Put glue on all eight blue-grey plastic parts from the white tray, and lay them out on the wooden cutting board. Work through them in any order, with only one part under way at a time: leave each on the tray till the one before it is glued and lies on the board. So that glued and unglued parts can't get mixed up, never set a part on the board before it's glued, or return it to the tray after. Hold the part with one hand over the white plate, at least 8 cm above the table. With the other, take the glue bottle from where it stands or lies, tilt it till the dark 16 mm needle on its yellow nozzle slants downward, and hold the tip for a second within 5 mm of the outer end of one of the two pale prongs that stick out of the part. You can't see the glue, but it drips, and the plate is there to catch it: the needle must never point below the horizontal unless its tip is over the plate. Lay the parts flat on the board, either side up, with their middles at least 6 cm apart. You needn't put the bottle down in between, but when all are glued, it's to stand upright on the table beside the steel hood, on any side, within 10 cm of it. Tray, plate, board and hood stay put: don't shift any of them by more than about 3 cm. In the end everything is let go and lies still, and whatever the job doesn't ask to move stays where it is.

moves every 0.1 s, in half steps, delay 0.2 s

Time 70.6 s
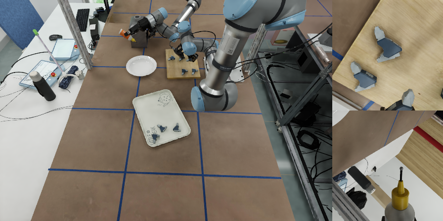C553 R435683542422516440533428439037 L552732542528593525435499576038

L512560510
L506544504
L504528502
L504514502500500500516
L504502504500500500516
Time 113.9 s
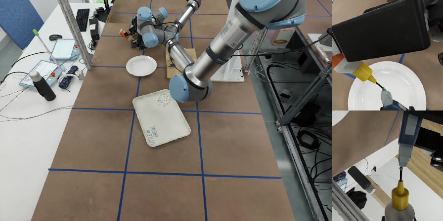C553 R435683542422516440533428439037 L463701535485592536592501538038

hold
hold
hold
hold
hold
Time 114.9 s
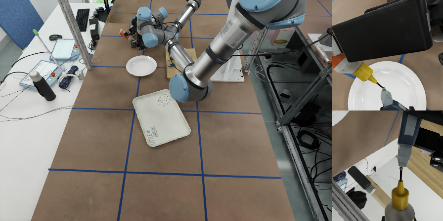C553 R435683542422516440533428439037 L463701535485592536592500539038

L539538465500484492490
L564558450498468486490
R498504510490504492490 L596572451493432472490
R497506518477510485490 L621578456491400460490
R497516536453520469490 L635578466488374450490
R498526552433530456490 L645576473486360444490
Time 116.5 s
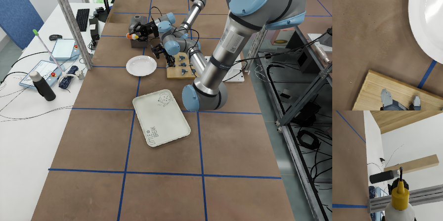C553 R444697560410520462469409526037 L512731525513598516445493584038

R668580627413554457490 L522572495498480490490
R674582636411558457490 L512560496498490494490
R663578647409562459490 L508544496
R647574653409564461490 L506530496
R611568662413566465490 L506518498498500498516
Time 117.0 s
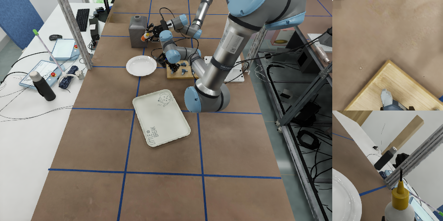C553 R467709577407528477464439571037 L516742524517597517432499573038

R579562668419566467490 L506508498500500498516
R545562663427564470490 L506502500500500500516
R519562657435562474490 L506500500500500500516
R498572630449550480490 L506502500500500500516
R481580607460542485490 L506502500
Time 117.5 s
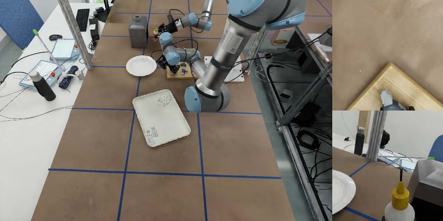C553 R480718599408538493483478596037 L516743524518597517431500573044

R470588575474528491490 L504502498
R466596553484518495490 L504502498
R467584533490510496490 L504502498
R473570517494506498490 L504502498
R478554509 L504504498
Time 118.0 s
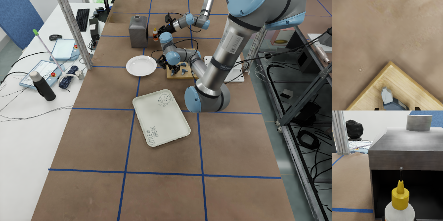C553 R478731614411545503502498600037 L516743524518597517431500573054

R482542505 L504504498
R488528502 L502504498
R492516500
R494508500500500500529
R496504500500500500529
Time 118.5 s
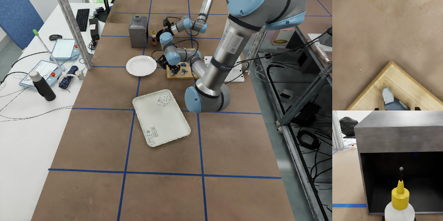C553 R475739615411545504504500600037 L517743524518597517431500573054

R498502500500500500529
R498500500500500500529
R498500500500500500527
R498500500500500500509
hold
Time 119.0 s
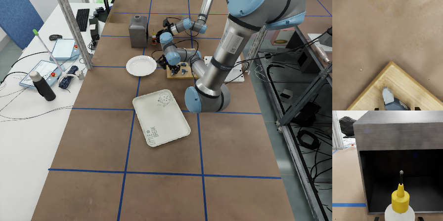C553 R474740615411545504504500600061 L517743524518597517431500573054

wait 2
R512494500 L500484500
R526488499 L500470500
R554472498 L496432490500500500534
R580458497 L491398480500500500534
R598440497500500500521 L478384441500500500534
R610424496500500500521 L467380405500500498534
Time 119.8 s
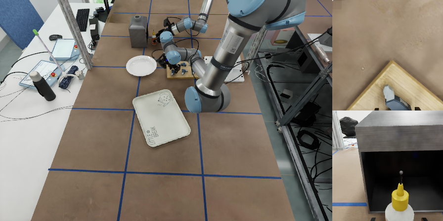C553 R478738615411545504504500600066 L516739523517597516431500573054

R606414497500500500521 L456390371500500498526
R600410497500500500521 L447400348502500498510
R578422497500500500509 L449416352
R560436498 L452428361
R540458499 L462444391
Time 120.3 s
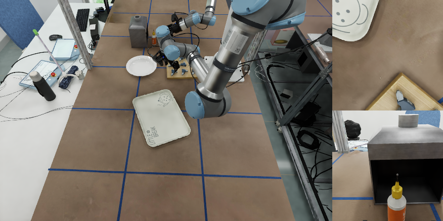C553 R493726615411545504504500600087 L510723507518597516432501573087

R524474499 L473458419
R514486500 L482472449
R508492500 L491482470
R504496500 L495488484
L498492494
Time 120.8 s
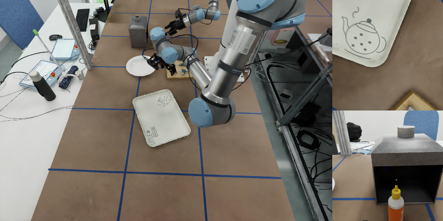C553 R497721614411545504504500600087 L505717493518597516432500573087

L500492498
L500494500
L500494500
L500494500
L500494502
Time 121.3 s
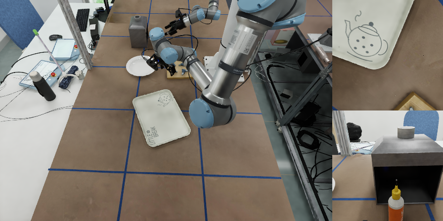C553 R497721614411545504504500600087 L505717492518597516432500573087

L500494502
L500496502
L500496502
L500496502
L500496502
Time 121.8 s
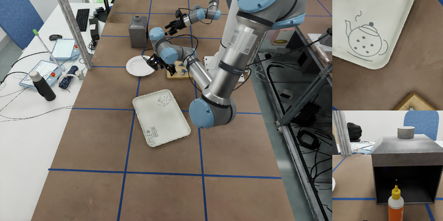C553 R498721614411545504504500600087 L505716492518597517432500573087

hold
hold
hold
hold
hold
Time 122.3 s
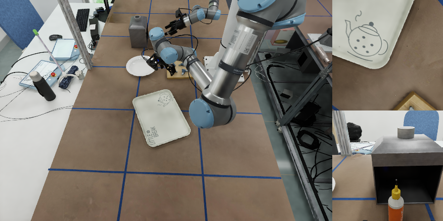C553 R498721614411545504504500600087 L505716492518597517431500573087

hold
hold
hold
hold
hold
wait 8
done
